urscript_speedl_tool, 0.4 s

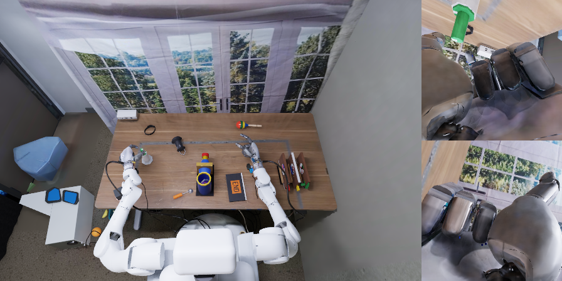R 141 1251 766, -90 -15 41, -31 -43 -85, 95, tips -59 -116 225, -58 -230 224, -17 -149 123, 4 -150 118, 19 -160 112. L -462 1280 730, 28 79 55, -87 -3 49, 39, tips -71 135 225, -70 184 225, -35 144 125, -13 145 122, 3 153 113. Camera 1442, -2 85 53, 100 2 0

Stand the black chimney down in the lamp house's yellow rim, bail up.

speedl(in_tool([0.000, 0.000, 0.000, 0.00, 0.00, 0.00]), a=5) # right
rq_move(0) # right
set_thumb([0.000, 0.000, 0.000]) # right
set_index([0.000, 0.000, 0.000]) # right
set_middle([0.000, 0.000, 0.000]) # right
set_ring([0.000, 0.000, 0.000]) # right
set_little([0.000, 0.000, 0.000]) # right
speedl(in_tool([-0.083, -0.074, 0.024, -0.28, 0.36, 0.97]), a=5) # left
rq_move(106) # left
set_thumb([-0.006, -0.013, 0.002]) # left
set_index([-0.007, 0.016, 0.002]) # left
set_middle([0.000, 0.000, 0.000]) # left
set_ring([0.000, 0.000, 0.000]) # left
set_little([0.000, 0.000, 0.000]) # left
